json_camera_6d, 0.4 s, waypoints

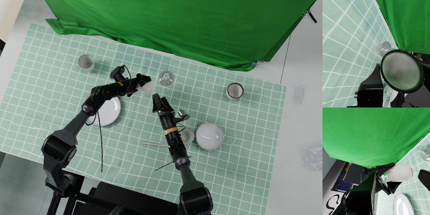R -3 -36 1130, -31 -93 20, 30 11 95, 94. L -81 -106 1196, 66 -23 72, 61 -40 -69, 74. Camera 1299, 0 -19 -98
{"right": {"position": [-0.003, -0.036, 1.130], "rotation": [0.902, -0.355, -0.245, 0.300, 0.107, 0.948], "gripper": 0.094}, "left": {"position": [-0.081, -0.106, 1.196], "rotation": [-0.442, -0.889, 0.120, 0.611, -0.396, -0.685], "gripper": 0.074}}

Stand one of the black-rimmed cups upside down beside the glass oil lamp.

{"right": {"position": [-0.004, -0.013, 1.107], "rotation": [0.942, -0.331, -0.051, 0.080, 0.075, 0.994], "gripper": 0.095}, "left": {"position": [-0.055, -0.081, 1.128], "rotation": [-0.477, -0.683, 0.553, 0.293, -0.717, -0.633], "gripper": 0.034}}
